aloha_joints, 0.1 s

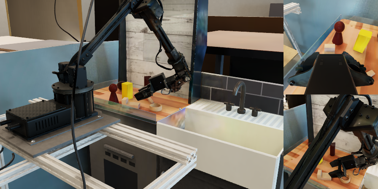R joints -13 50 3 45 91 -154, 296 46 51, -40 81 -42, 89 46 2, 45. Camera -396 -559 329, 72 63 -29, 65 -76 0
[-0.232, 0.868, 0.049, 0.779, 1.595, -2.686, 0.81]

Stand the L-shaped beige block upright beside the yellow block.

[-0.207, 0.890, 0.116, 0.823, 1.506, -2.715, 0.82]
